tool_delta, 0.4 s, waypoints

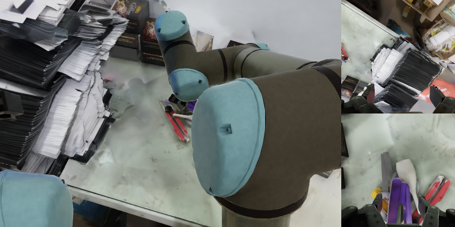R 59 810 658, 19 98 12, -54 20 -82, 61. L -292 453 327, -11 86 50, -96 3 -27, 88. Camera 893, 0 80 60, 100 0 0

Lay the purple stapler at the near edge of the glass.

R501499530500500500499
